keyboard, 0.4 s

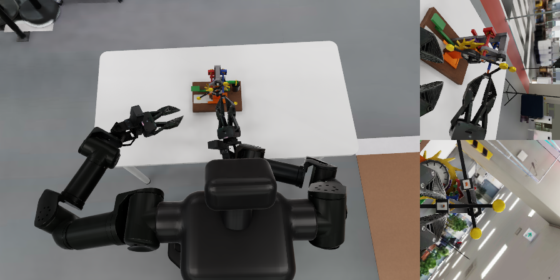R 49 1086 519, -14 -20 97, 78 -62 -1, 20. L -130 1066 446, 83 33 44, 47 0 -88, 27. Camera 1250, -1 95 30, 100 1 0

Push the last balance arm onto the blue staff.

R> d1 r2 x20
